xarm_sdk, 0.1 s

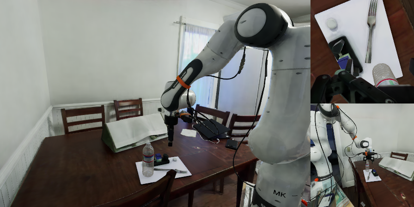R 463 -152 192, -1 0 -100, -51 86 0, 88. Camera 89 553 589, 55 -81 -21, -82 -57 2
arm.set_servo_cartesian([463.4, -152.3, 191.8, -180.0, -0.4, -149.6])
arm.set_gripper_position(846)

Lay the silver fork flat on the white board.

finish()
